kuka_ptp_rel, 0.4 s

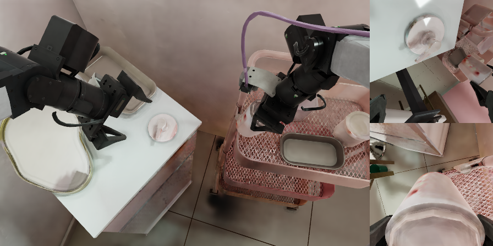R joints 8 111 76 -54 -18 -53, 342 -207 62, -3 32 -95, 87 -46 -18, 75. L joints -27 96 66 -38 27 -76, 301 73 124, 10 -56 -83, 67 -57 47, 89. Camera 83 -38 607, 40 1 -92, 2 -100 -1

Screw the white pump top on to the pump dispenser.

R: PTP_REL {A1 0.61, A2 -3.77, A3 -2.63, A4 3.01, A5 -10.77, A6 3.83}
R: GRIP(59.9)
L: PTP_REL {A1 4.10, A2 -6.57, A3 -9.03, A4 12.21, A5 8.72, A6 -0.89}
